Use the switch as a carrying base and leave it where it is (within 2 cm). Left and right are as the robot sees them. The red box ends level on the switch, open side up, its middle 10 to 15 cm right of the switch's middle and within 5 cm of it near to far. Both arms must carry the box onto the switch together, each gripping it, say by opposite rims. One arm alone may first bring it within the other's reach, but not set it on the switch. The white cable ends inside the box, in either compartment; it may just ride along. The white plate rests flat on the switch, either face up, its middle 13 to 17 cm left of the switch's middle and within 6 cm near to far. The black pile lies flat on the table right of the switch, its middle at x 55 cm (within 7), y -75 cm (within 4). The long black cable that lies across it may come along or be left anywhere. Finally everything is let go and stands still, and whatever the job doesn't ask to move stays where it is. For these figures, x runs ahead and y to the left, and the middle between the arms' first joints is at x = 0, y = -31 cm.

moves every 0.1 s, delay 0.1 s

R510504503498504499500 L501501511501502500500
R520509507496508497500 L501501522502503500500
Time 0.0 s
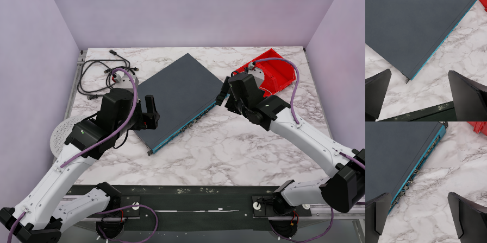C561 R545688378492563578593533483087 L473676356527557578596477484087

R537515515493514496489 L496509542502502502491
R549519522490520494489 L490514558502501504491
R559519529489525494484 L485521569500499506487
R562516533490527494491 L482524574500498506493
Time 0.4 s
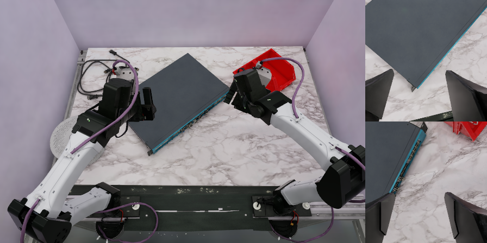C561 R556694382505569572591527468075 L469682367522561576597480489078

R565513534491528493486 L481523575500498506488
R568513534491529492491 L479516576501498506492
R566512532491528491486 L479509578502498506487
R564512531492528491491 L479509579502497506492
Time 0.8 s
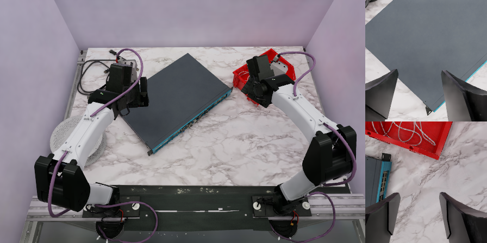C561 R575700393527576559580516442060 L461697386511572569599487497064

R556509527493524492489 L478514577500497507487
R548506524495521493495 L477518574499497507492
R536502519497516494494 L476518572498497507488
R527499515499512495500 L475517569498496508493
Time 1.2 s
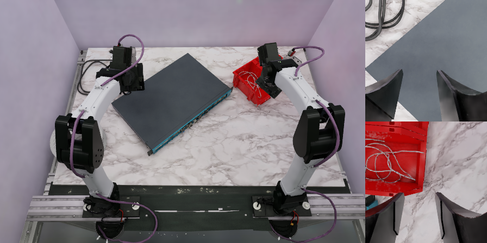C561 R592706403543578545565508424048 L455707408504577564600493502050

R517496509500508496500 L477513561498496507491
R510494505501505496500 L479511552498496507495
R507493502501503496500 L483505540500497505494
R506493502501503496500 L486499533502498504500
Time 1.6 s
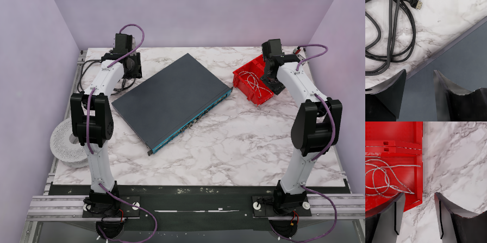C561 R596707406546579541560506420046 L451714426499579562600497506041

R506493501501503496500 L489495520502499504500
R506493501501503496500 L492491512503499503500
R506493501501503496500 L493491506502500503500
R506493501501503497500 L494491504502500503500
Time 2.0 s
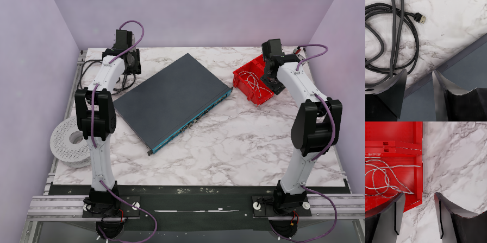C561 R596707406547578541560506420046 L449717433497579562600498507039

R506493501501503497500 L494491505502500503500
R505494502501502497500 L494491505502500503500
R504496501500502497500 L494491505502499503500
R504496501500502497500 L494491505502499502500
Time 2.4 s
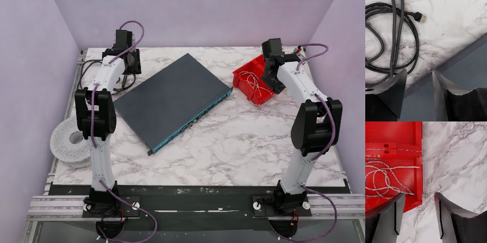C561 R596706406547578541560506420046 L449717433497579561600499507039

R504496501 L494490505503499502500
R504497501 L494491506503499502500
R503497500 L494490506503499502500
R503497501 L494490506503500502500
R503497501 L494490506503500502500
R503497501 L494490506503499502500
R503497501 L494491506503499502500
R503497501 L494490506503499502500
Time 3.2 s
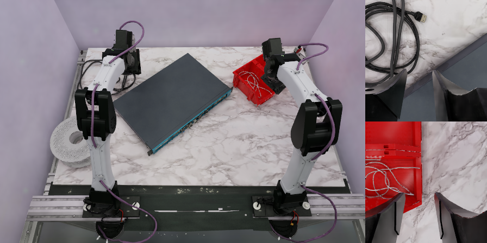C561 R597706406548578541559505420046 L449717432497579561600499507039

R502498501 L494490506503499502500
R502499500 L494490506503500502500
L494490506503499502500
L494491506503499502500
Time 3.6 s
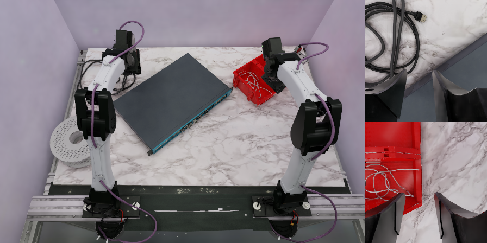C561 R597705406549577541559505419046 L449717432497579561600499507039

L494490506503499502500
R498508509503498504500 L494500506499502502500
R496516519506497508500 L494511507496505502500
R498533523506496511500 L493521512494507502500
R500550522504495513500 L492530514492507501500
R504556515500495512500 L493529514494505500500
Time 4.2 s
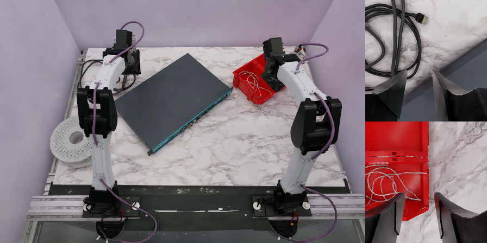C561 R597708410546577544558511420046 L447721434497581558600501505039

R504552512499495509500 L495524513496503500500
R501542511501496506500 L497518510498502500500
R499536511501496504500 L499513511499502500500
R498533507500496503500 L499511511
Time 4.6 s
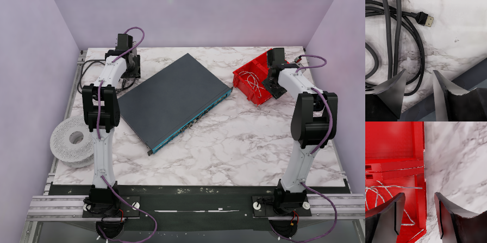C561 R602724412542580542557513419046 L446732437497585552600501503039

R498531504499496503500 L499512510500502500500
R497524499498496503500 L498507508
R496516497498497503500 L498500508
R496510498499497503460 L498497508502502500462
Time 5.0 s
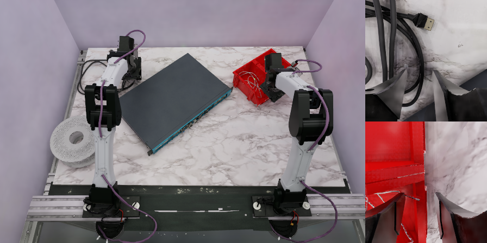C561 R602731413542581541557512419046 L446736437497586551600501503038

R496509497499497503460 L498497507502502500462
R496509497499497503466 L498498506502501500475
R496509497499497503483 L498499505501501500491
R496510494497497503483 L500499505501501498491
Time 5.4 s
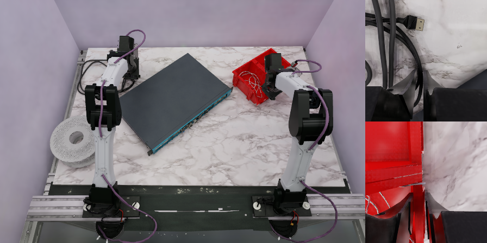C561 R602731413541581541558512419017 L446736438498586551600501502010

R496511491496497503483 L502499504501501497491
R497502488494497503490 L511490502501501489491
R498493485493496503490 L519480499501501481491
R500480488494495503490 L531461494502501468491
R502466493497494503490 L542441490503501457491
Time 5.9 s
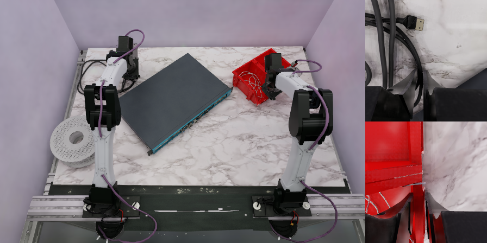C561 R602731413541581541558511419017 L446736438501586551600498502010

R511463494501493503490 L552418487504500448491
R519462495505492503490 L557402484504501444491
R526466488507492503490 L554402479503502449491
R529471483508492503490 L545405475503502455491
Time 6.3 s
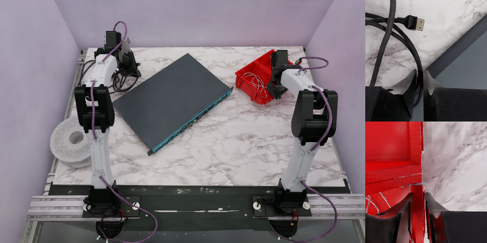C561 R606727410539584537560507421017 L456722435533579552591458506010

R523476482508493502490 L543421464501507475491
R515480485507493502490 L541434458502511494491
R505482495507494502490 L543443461505514504491
R499483501507495502490 L548450462506515508491
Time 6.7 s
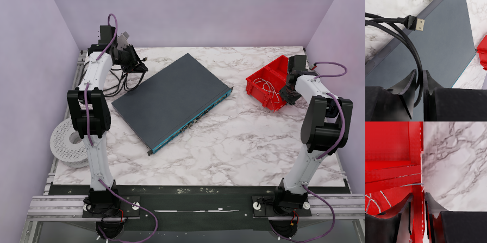C561 R616725401539585537561506421017 L467705427551570549579439506010

R495483505507496503490 L542457471508514507491
R494484506508496503490 L531461481509510505491
R494484506508496503490 L513467492509506503491
R493484506508496503490 L504470498509503502491
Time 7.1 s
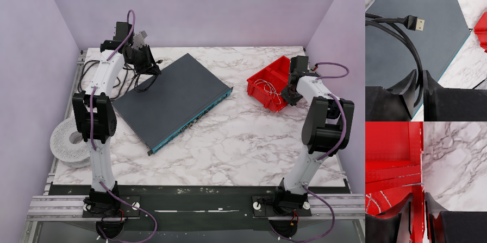C561 R617725400539585537561506421017 L480699418555572542581442495010

R494483506507496503490 L499470501509501501491
R494483506507496503490 L499470501509501501491
R494483506507496503490 L499470501509501500491
R493483506507496503490 L499470501509501500491
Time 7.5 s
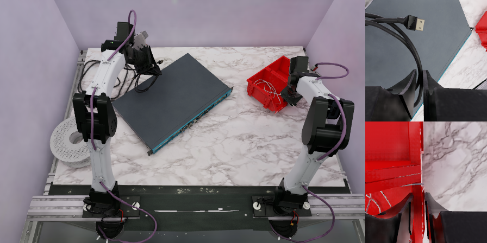C561 R617725400539585537561506421017 L481699417554573542582443494010

R493483506507496503490 L499469501509502500491
R493483506507496503490 L499470501509502500491
R494483506507496503490 L500470501509502500491
R494483506507496503490 L500470501508501500491
R494484506507497502490 L500470501508501500491
R495485506507497502490 L499470501508501500491
R496486505506498501490 L500470501509501500491
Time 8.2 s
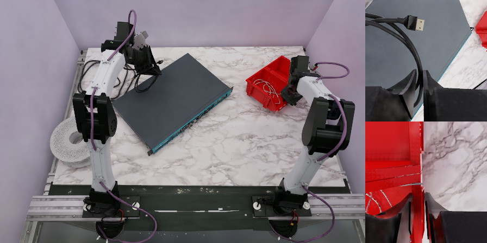C561 R616725401537585538563508422017 L481699417554573542582443494010

R497486505506498501490 L500470501509501500491
R497487506506498501490 L500470501509501500491
R498486506506498501490 L500470501509501500491
R498487505506498501490 L500470501509501500491
R497486506506498501490 L500470501509501500491
R497487506506498501490 L500472501508501500491
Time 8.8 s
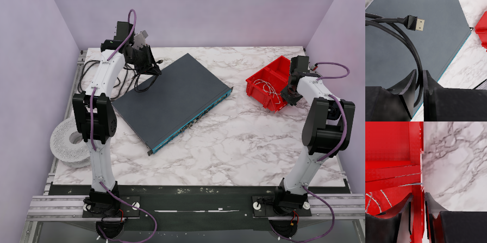C561 R616724400537585538563508422017 L481699417554573542582443494010

R497486506506498501490 L500479502506502500491
R497486506506498501490 L500490503504501500491
R497487505506498501490
R498487506506498501490 L500506500
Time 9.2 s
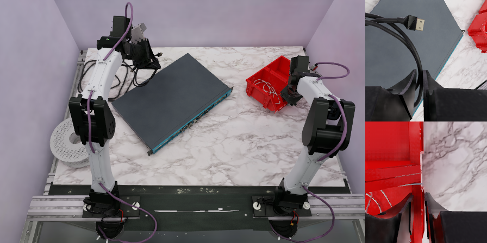C561 R616724400537585538563508422017 L481690418554569548582444489010

R498487505506498501490 L500506500
R498486506506498501490 L500506500
R497486506506498501490 L500506500
R497487506506498501490 L500506500
R497487506506498501490 L500506500
R498486506506498501490 L501506500
R498486506506498501490 L501505500
R498486506506498501490 L501503501
R497486506506498501490 L501503501
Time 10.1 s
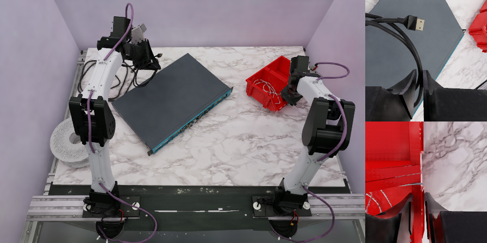C561 R616724400537585538563508422017 L481691417554569547582444489010

R497487506506498501490 L501502501
R497487506506498501490 L501503501
R498489505506499501490 L501502501
R498490505505499501490 L501503501
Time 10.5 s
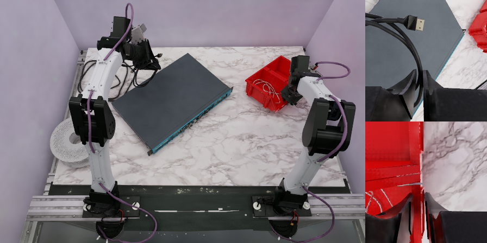C561 R616724400536585539563508423016 L481691417554569547582444489010

R498490506505499501490 L501502501
R498491506505499501490 L501502501
R498490506505499501490 L501503501
R498490506505499501490 L501502501
R498490506505499501490 L505504494504507503491
R498491506505499501490 L510505487508513505491
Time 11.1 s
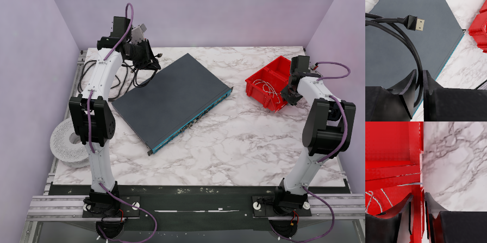C561 R616723400536584539563509423016 L481691417554569547582444488010

R498491506505499501490 L520510468511522508491
R498491506505499501490 L530508452513528509491
R499491506505499500490 L532503448511526507491
R499491506505499500490 L530499452508522505491
